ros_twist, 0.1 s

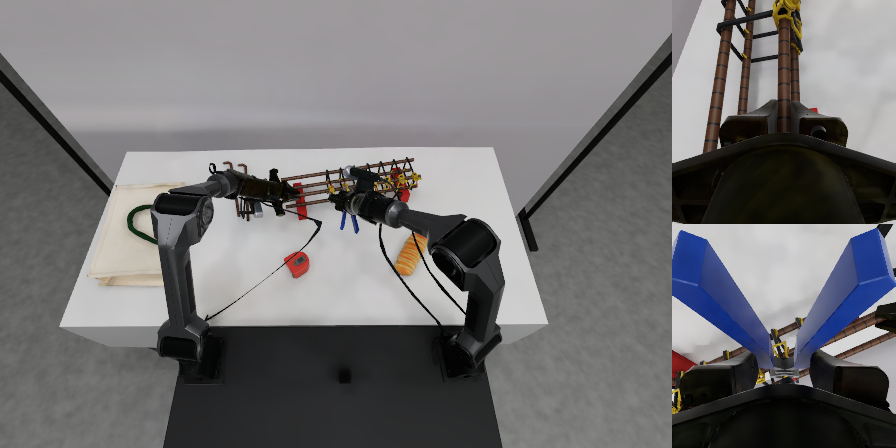R 399 -48 170, 56 18 -81, 12 95 29, 43. L 467 116 110, 32 -66 -68, -95 -19 -26, 12. Camera -161 3 1003, 51 -1 -86, -1 -100 1

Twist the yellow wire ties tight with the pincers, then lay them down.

right_twist: {linear: {x: 0.002, y: 0.019, z: 0.008}, angular: {x: 0.52, y: 0.12, z: -0.50}}
right_gripper: {position: 0.000}
left_twist: {linear: {x: 0.000, y: 0.000, z: 0.000}, angular: {x: 0.00, y: 0.00, z: 0.00}}
left_gripper: {position: 0.000}
